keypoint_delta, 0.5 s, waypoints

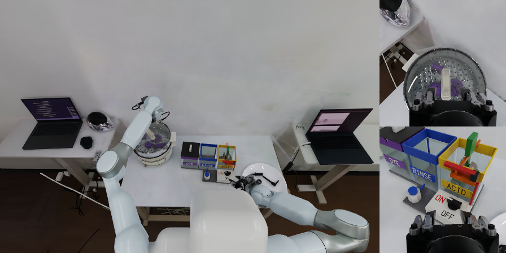R 268 1185 541, -30 71 64, 91 1 42, 50. L -272 949 809, -27 90 33, 77 -1 63, 49. Camera 1339, -1 77 64, 100 1 0

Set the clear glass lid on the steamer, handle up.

done
